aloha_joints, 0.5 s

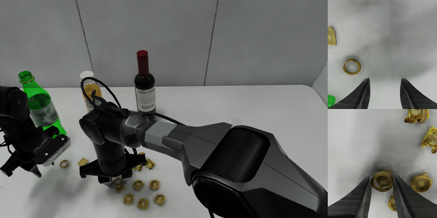R joints 55 141 -113 -1 67 39, 293 88 29, 2 3 -100, 24 -97 -2, 24. L joints -5 108 -60 0 45 113, 321 277 44, -1 1 -100, -88 47 2, 34. Camera -8 -31 561, 72 1 -69, 1 -100 0
[-0.090, 1.883, -1.042, 0.007, 0.780, 1.965, 0.33, 0.965, 2.463, -1.976, -0.010, 1.177, 0.683, 0.24]

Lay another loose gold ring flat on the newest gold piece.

[-0.090, 1.883, -1.042, 0.007, 0.780, 1.965, 0.34, 0.967, 2.467, -1.964, -0.014, 1.184, 0.688, 0.19]
